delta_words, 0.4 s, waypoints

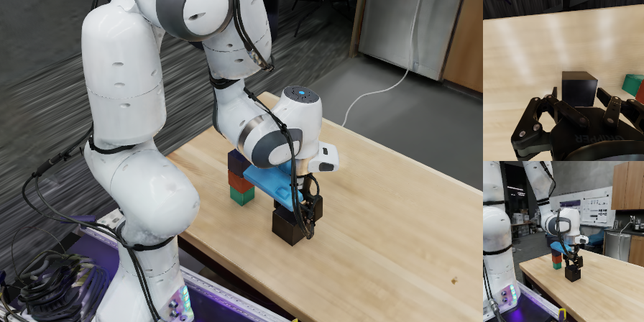R 116 917 887, 0 100 0, -69 0 73, 88. Camera 969, 0 64 76, 100 0 0

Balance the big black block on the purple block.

R down 11 tipaway 0 open 1
